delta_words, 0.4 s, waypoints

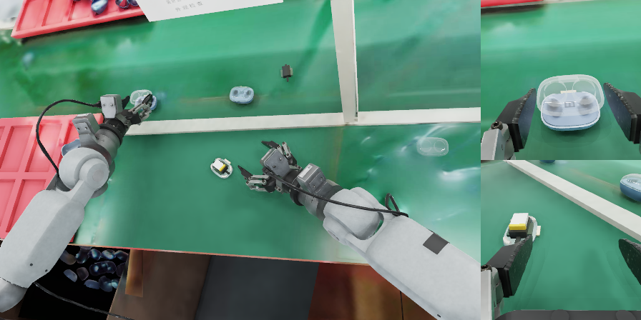R -199 819 409, -67 35 66, 70 0 71, 79. L -496 796 606, 9 47 88, 100 0 -10, 61. Camera 846, -24 87 43, 96 27 0

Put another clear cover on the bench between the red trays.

R right 0 close 1 L right 48 down 14 near 104 cw 9 close 6
